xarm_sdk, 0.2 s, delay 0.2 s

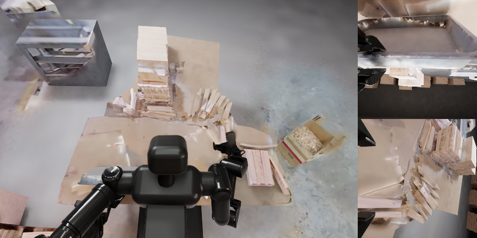R 354 -333 230, 77 22 -60, 27 -96 -1, 107. L 80 345 244, 95 -1 -33, 33 0 95, 29. Camera -198 -33 1376, 53 -2 -85, 1 -100 2
right.set_servo_cartesian([353.7, -333.0, 230.3, -178.6, -52.9, 14.4])
right.set_gripper_position(850)
left.set_servo_cartesian([80.4, 345.3, 244.4, 109.1, 0.2, 89.7])
left.set_gripper_position(232)

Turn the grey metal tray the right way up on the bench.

left.set_servo_cartesian([129.9, 351.9, 268.6, 110.3, 0.0, 89.6])
left.set_gripper_position(0)
